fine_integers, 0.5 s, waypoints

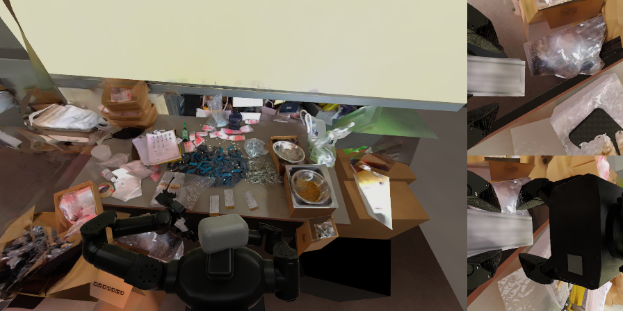R 313 259 107, 51 69 -52, 80 -60 0, 57. L 339 291 110, 14 20 -97, 83 -56 0, 77. Camera -102 -27 1261, 64 -2 -77, 0 -100 2
31258,25850,10670,-21539,-10842,-12093,5707,33925,29131,11026,-26595,-14109,-3322,7660

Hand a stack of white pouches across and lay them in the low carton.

31370,25935,12035,-21496,-10812,-12147,4444,33906,29120,11027,-26589,-14110,-3314,7322
